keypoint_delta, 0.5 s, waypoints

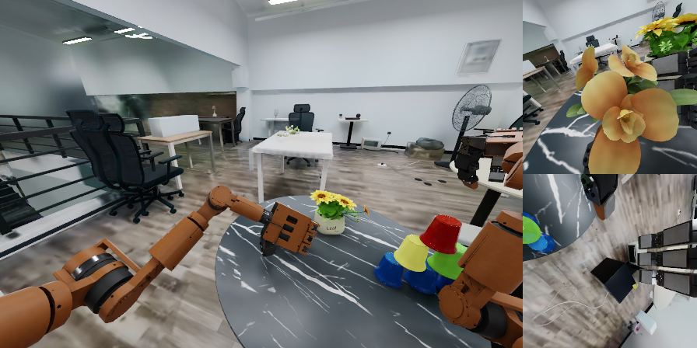R 654 224 469, 0 100 0, -97 0 25, 74, tips -132 -45 138, -176 -128 131, -154 -158 128, -129 -184 115. L 61 471 550, -38 40 84, 87 -15 47, 48, tips -130 56 132, -154 125 125, -119 142 127, -91 163 116. Base. Camera 515, 0 38 92, 100 1 0

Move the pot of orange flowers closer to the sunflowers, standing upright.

R500500500496500501505500499t500499499i501500500m501500500r500500500 L499502501510498506491502496t498500500i499502505m491509501r488512501 B500500500
